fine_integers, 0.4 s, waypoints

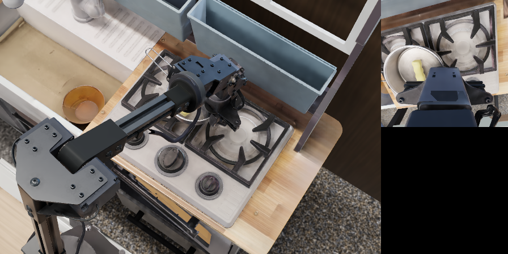R 329 -50 81, 1 5 -100, -25 -97 -5, 7. Camera 31 -197 838, 32 20 -93, 54 -84 0
32932,-4967,8101,-30646,3937,-106,739

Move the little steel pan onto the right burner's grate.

34346,-13535,6870,-30850,1278,-132,0
